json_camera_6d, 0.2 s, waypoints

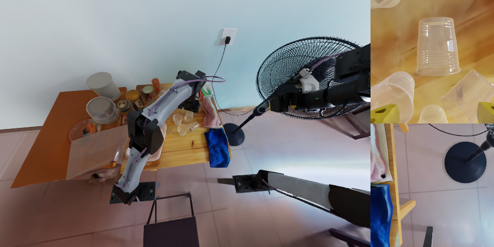R 398 -70 423, -8 3 100, 100 -4 8, 94. L 20 -79 615, 0 31 95, 96 27 -9, 57. Camera 638, 3 -46 -89
{"right": {"position": [0.398, -0.070, 0.423], "rotation": [-0.047, -0.998, 0.030, 0.996, -0.044, 0.080], "gripper": 0.094}, "left": {"position": [0.020, -0.079, 0.615], "rotation": [0.289, -0.911, 0.296, 0.957, 0.273, -0.094], "gripper": 0.057}}

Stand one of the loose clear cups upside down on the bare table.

{"right": {"position": [0.398, -0.070, 0.423], "rotation": [-0.047, -0.998, 0.030, 0.996, -0.044, 0.080], "gripper": 0.094}, "left": {"position": [0.041, -0.091, 0.659], "rotation": [0.367, -0.915, 0.166, 0.923, 0.380, 0.057], "gripper": 0.076}}
